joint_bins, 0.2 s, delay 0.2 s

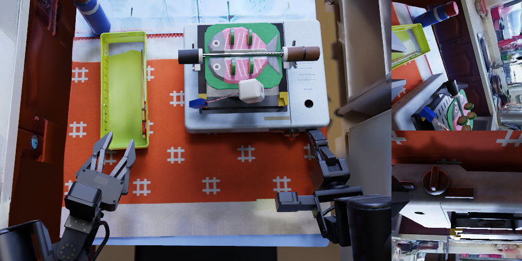R joints -51 -57 120 -117 -16 52 -58, 359 -249 81, 92 11 -38, 38 4 93, 0. L joints 6 71 -58 -135 34 -2 51, 321 173 212, 91 -24 -34, -31 -94 -16, 36. Camera 230 11 843, 19 2 -98, 1 -100 -2

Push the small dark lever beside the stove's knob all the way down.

128 130 128 133 128 127 129 0 128 128 128 128 128 128 128 86
